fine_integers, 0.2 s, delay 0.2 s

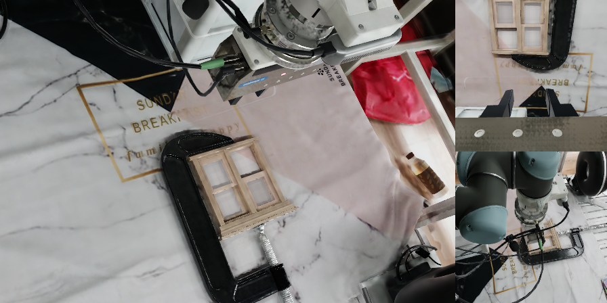R 563 16 205, 0 7 -100, 3 -100 -7, 39. Camera 792 -366 765, -23 48 -84, 39 84 38
56316,1616,20460,-30757,-488,45,3863

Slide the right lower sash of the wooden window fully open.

61922,2265,8154,-28987,-466,102,0
